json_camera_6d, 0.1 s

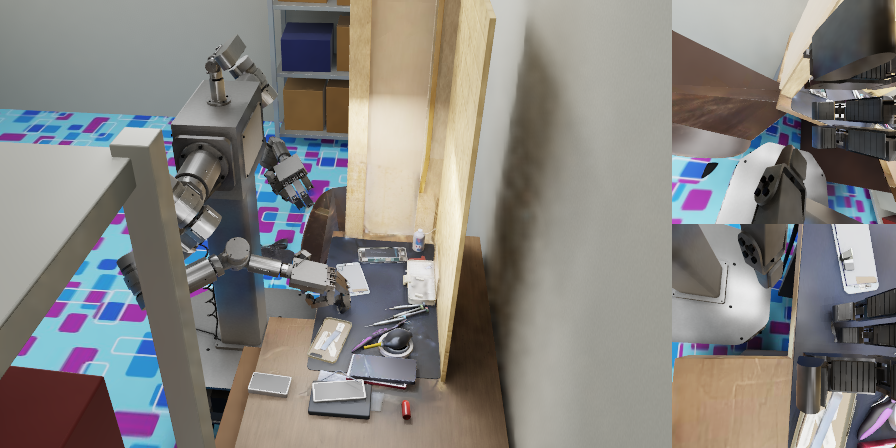R -53 217 1914, -4 66 75, -83 -44 34, 85, tips -60 -48 147, -83 -140 146, -67 -173 144, -6 -90 64. L -126 -71 2193, 22 83 52, 64 28 -72, 21, tips -57 92 118, -57 116 114, -34 142 123, -11 105 31. Camera 1291, 0 -83 -56
{"right": {"position": [-0.053, 0.217, 1.914], "rotation": [-0.557, 0.608, -0.566, -0.830, -0.439, 0.344], "gripper": 0.085, "thumb": [-0.060, -0.048, 0.147], "index": [-0.083, -0.140, 0.146], "middle": [-0.067, -0.173, 0.144], "ring": [-0.006, -0.090, 0.064]}, "left": {"position": [-0.126, -0.071, 2.193], "rotation": [0.738, -0.486, 0.468, 0.638, 0.279, -0.717], "gripper": 0.021, "thumb": [-0.057, 0.092, 0.118], "index": [-0.057, 0.116, 0.114], "middle": [-0.034, 0.142, 0.123], "ring": [-0.011, 0.105, 0.031]}}

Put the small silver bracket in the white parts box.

{"right": {"position": [-0.056, 0.218, 1.915], "rotation": [-0.557, 0.609, -0.565, -0.829, -0.442, 0.341], "gripper": 0.084, "thumb": [-0.060, -0.047, 0.147], "index": [-0.084, -0.141, 0.146], "middle": [-0.067, -0.173, 0.144], "ring": [-0.006, -0.090, 0.064]}, "left": {"position": [-0.126, -0.071, 2.193], "rotation": [0.738, -0.485, 0.468, 0.638, 0.279, -0.717], "gripper": 0.022, "thumb": [-0.057, 0.093, 0.118], "index": [-0.057, 0.116, 0.114], "middle": [-0.034, 0.141, 0.123], "ring": [-0.011, 0.105, 0.031]}}
